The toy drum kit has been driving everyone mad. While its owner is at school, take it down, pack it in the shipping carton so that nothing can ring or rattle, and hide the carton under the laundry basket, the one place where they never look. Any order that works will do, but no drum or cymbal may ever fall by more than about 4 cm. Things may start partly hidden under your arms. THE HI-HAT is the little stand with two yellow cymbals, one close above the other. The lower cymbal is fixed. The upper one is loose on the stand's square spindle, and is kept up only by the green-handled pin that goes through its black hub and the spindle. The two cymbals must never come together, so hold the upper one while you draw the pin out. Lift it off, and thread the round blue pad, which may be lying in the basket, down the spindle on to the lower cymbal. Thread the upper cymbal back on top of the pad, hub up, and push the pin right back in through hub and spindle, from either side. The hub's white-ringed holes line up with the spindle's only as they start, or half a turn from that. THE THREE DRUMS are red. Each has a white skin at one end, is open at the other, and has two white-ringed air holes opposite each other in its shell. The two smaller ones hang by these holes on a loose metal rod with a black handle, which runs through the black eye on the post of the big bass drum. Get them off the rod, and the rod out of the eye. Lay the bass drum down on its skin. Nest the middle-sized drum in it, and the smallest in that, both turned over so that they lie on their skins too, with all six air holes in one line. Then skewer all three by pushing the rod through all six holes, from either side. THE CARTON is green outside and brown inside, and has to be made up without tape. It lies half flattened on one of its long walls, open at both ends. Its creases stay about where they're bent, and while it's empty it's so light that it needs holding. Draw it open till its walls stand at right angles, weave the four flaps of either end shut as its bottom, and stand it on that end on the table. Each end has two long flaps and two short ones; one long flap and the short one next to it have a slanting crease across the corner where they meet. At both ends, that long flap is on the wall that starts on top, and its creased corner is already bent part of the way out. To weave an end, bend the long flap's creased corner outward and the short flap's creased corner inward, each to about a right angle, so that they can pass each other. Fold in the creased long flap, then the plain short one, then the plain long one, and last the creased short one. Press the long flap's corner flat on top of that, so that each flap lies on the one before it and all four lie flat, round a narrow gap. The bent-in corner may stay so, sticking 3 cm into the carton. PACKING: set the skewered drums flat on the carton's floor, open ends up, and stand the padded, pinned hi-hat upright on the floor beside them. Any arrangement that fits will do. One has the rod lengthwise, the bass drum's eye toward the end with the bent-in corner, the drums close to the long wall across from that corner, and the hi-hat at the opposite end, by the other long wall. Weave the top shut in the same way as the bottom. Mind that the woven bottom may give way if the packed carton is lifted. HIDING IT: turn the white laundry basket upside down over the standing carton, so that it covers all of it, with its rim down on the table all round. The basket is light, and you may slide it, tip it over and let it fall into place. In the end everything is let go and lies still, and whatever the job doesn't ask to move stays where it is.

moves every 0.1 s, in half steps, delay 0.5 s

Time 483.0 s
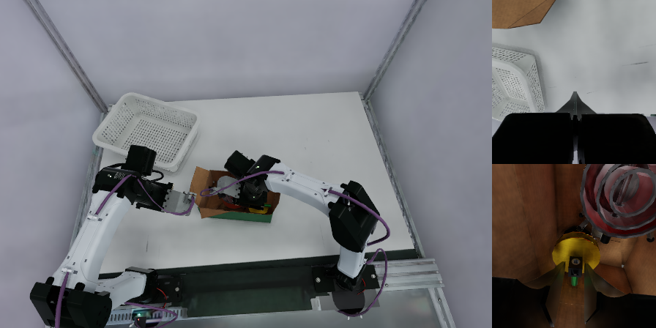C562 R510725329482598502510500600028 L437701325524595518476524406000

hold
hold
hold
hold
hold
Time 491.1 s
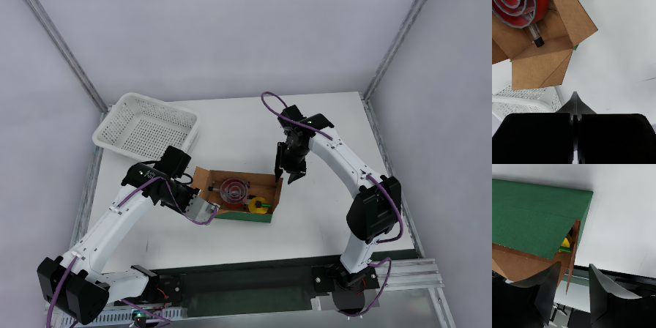C562 R531708345480598503597520489041 L455703325528596511454523414000

R498504498 L502490506
R498504498 L502490506
R498504498 L502492506
R498504498 L502490506
R498504498 L502492506
R498504498 L502490506
R498504498 L502490506
R498504498 L502490506
R500504500 L502490506
R500504500 L502492506
R500504500 L500492506
R500504500498500500460 L500496504
R500504500498500500460 L500498504
R500504500498500500472
R504504498 L500498502
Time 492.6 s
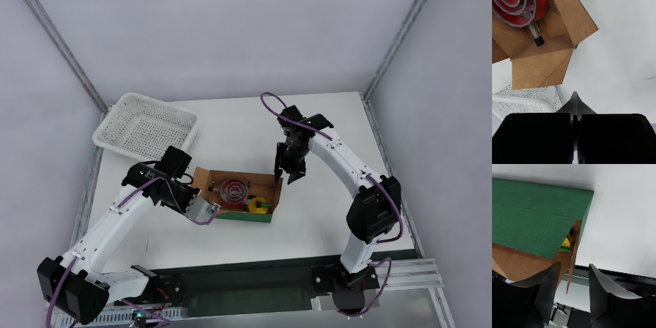C562 R531708344480598503597520489041 L455702325527596511454523414000

R506506498 L500496502
R506506498 L500496502
R506506498 L500496502
R506506498
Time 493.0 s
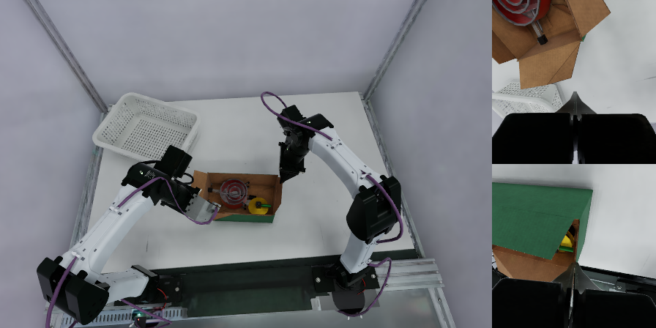C562 R530707345479598503597521489003 L455702325527596512455523414000

R506506498
R506506498
R506506498
R504504496
R504504496
R504504496
R504504496
